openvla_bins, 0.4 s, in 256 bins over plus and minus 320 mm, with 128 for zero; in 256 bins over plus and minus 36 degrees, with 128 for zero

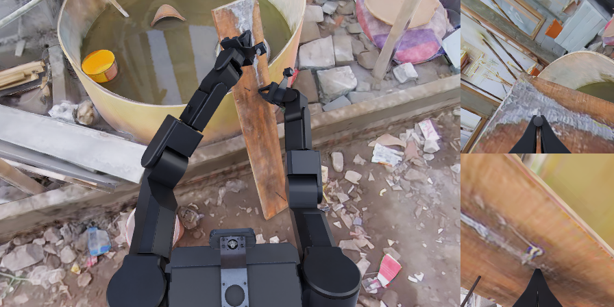R 117 -239 1183, -66 -32 68, 65 23 73, 0. L 54 -377 972, 39 -84 38, 53 54 65, 3. Camera 1603, -1 -42 -91

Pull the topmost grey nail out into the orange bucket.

128 128 128 128 128 128 0 127 150 124 123 126 126 0
